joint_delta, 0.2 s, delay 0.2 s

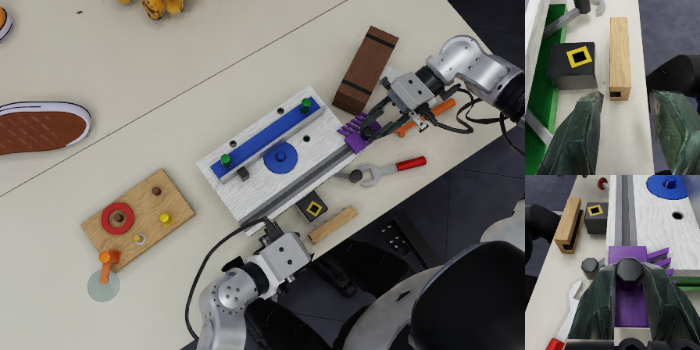R joints -47 -79 51 16 58 -14 78, 255 -159 99, 0 87 -49, 100 1 0, 18. L joints -18 61 -22 -38 -32 32 -53, 173 34 64, -4 -83 -56, -100 4 0, 33. Camera 164 128 771, 20 -15 -97, -59 -81 1

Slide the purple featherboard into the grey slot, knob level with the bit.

R496498504464496520470482 L500500500500500500500499
